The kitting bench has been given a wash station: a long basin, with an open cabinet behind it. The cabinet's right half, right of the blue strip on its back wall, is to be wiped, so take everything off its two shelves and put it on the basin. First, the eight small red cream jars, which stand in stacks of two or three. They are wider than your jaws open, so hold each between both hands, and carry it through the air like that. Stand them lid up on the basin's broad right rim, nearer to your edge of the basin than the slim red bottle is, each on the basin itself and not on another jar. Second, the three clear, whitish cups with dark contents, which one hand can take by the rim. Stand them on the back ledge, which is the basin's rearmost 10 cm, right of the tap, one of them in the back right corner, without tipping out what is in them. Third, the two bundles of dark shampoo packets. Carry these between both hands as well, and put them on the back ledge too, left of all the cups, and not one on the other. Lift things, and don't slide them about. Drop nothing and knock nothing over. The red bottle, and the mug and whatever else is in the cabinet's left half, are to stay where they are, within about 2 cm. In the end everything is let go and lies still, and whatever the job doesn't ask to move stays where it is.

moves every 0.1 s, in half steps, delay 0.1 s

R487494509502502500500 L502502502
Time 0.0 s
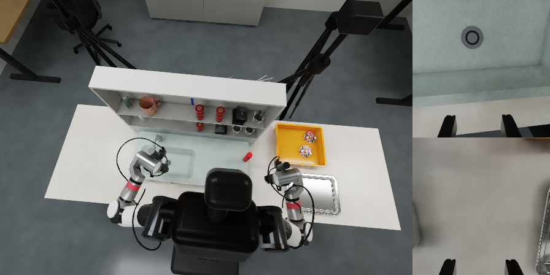C572 R604799280506600504599494488042e608749215 L429793296509598517599493486043e398744238

R471488518502504502500 L504504504
R439484537506506504500e513494541 L515514513502494498500e487482515
R416484549508510505500e515494557 L526524520502490498500e488482523
R394486559511512507500 L532532526502490498500
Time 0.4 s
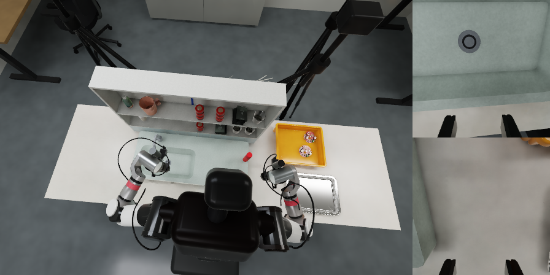C572 R595797285505600507598496482042e608750220 L431795298510598519599492489043e397743239

R383488564513514509500 L541538533504488496500
R377488566515518511500e468520579 L549538534504484494500e516516531
R379488564515520511500e460518575 L551536536504482494500e517512533
R379488564515520513500 L545530539506482494500
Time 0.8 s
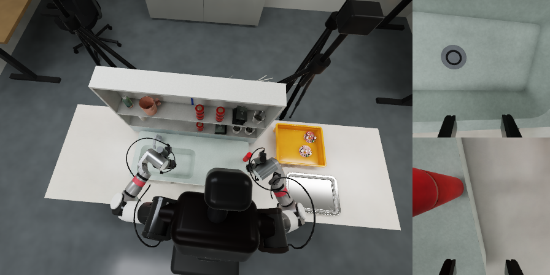C572 R572795298500599515594505468042e603753235 L440803305511597522599489500043e400746245

R377486564517522517500 L551526540505480492500
R379480564515524517460e441512565 L553518542505480492460
R379478564516524519460e445502569 L554512544505480490460
R385468565518524519472 L554500544505478490471
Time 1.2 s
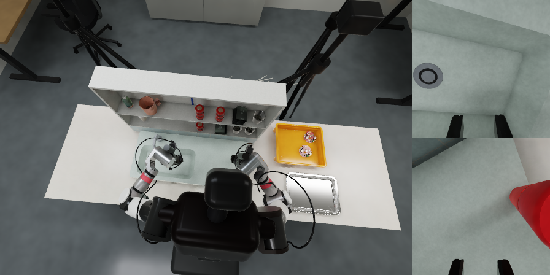C572 R547792311493596527585520452018e590758249 L450807313513595527598483514020e407751250

R386464561516524519492 L554490546505476490490e531514532
R388452561514524521500 L554470548507472485500e527508534
R390442561514524523500e439478565 L552454550507470483500
R401426562514524523500e451466570 L552428554508464479500
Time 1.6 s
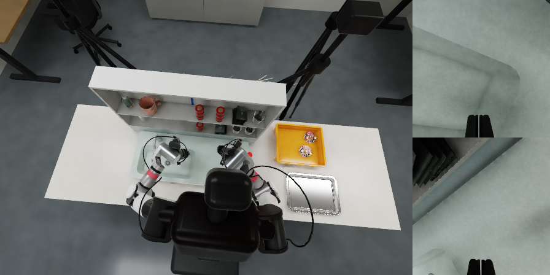C572 R524784324486591539570537439000e575757260 L461804322515593533591473533000e414754256

R412416559514520521500 L551406556510458477500
R426408554512518521500 L544388553512454473500
R442406547510518521500 L540380549512452469500
R459406541510518519500e480448554 L532374546509454467500e511484541
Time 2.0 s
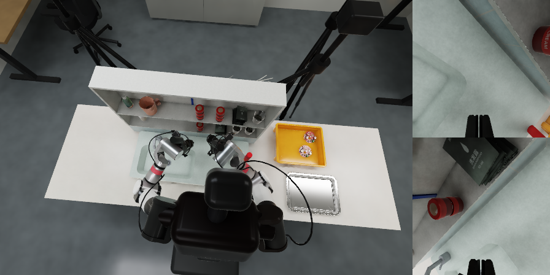C572 R508767336479584550553552433000e564750272 L471784333519588545569456558000e421756263

R469408537507514517500e494442555 L527372542509456465500e502474548
R483408537509510511500 L519370541509460467500
R487410533507512513500 L519370539507462467500
R490414531505510514500 L519368541508466469500e511456563
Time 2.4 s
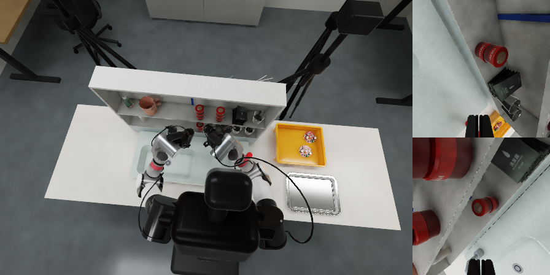C572 R502748343475579557539562431000e560740281 L476758341523580556533440573000e424752273

R493414533505508512500e507436542 L517368543508470469500e501442566
R497424538503508510500e517430541 L512384547506476477500
R504432546505506508500 L510398551505480482500
R501460542503506508500 L506434546503486486500e495450537
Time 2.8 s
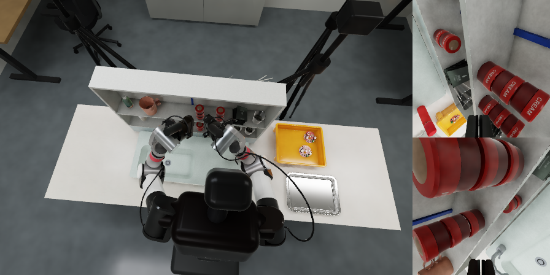C572 R501732351472575560529566431000e560729288 L479734350525573563505433574000e427742285

R499482538502504504500 L503466540503492492500e479460518
R500494520e519476511 L498492522
R500496506e521482508 L500498506
R504498502
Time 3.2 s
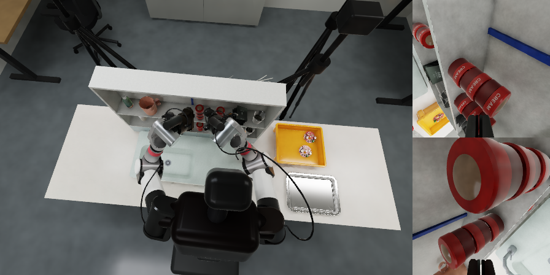C572 R501728357472574562526568431000e561724291 L480727357526571566498432573000e426736289

hold
hold
R497504516 L499504518
R495508535 L499508536
R494512549 L498512548
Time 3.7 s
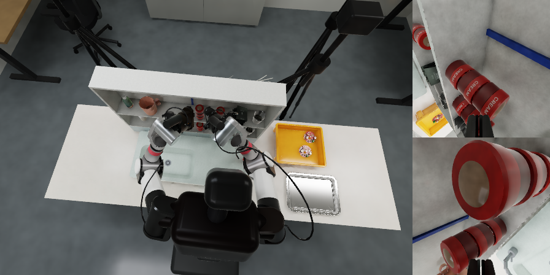C572 R501729359472573562526568431000e561722291 L480728359526570566497432573000e426735289

R490512555e497470510 L500514554e499480510
R487508537e497472508 L509510537e499482510
R488502521 L512506519
R481502510 L517502509
